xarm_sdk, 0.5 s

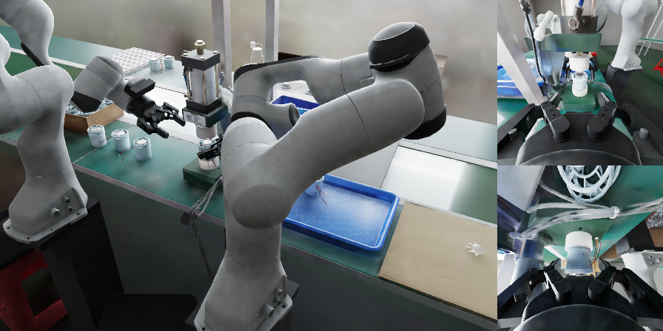R 338 26 92, 0 84 -54, -100 1 1, 80. L 340 154 126, 0 -93 -37, -100 0 0, 80. Camera -515 -587 744, 72 40 -57, 48 -88 -1
right.set_servo_cartesian([337.8, 26.4, 91.8, 179.3, 57.2, -91.1])
right.set_gripper_position(800)
left.set_servo_cartesian([340.0, 153.9, 126.1, -179.4, -68.1, -90.5])
left.set_gripper_position(800)

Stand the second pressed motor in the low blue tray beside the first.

right.set_servo_cartesian([337.9, 28.5, 88.8, 179.8, 57.5, -90.6])
right.set_gripper_position(801)
left.set_servo_cartesian([339.0, 156.3, 126.5, -180.0, -68.0, -89.8])
left.set_gripper_position(799)
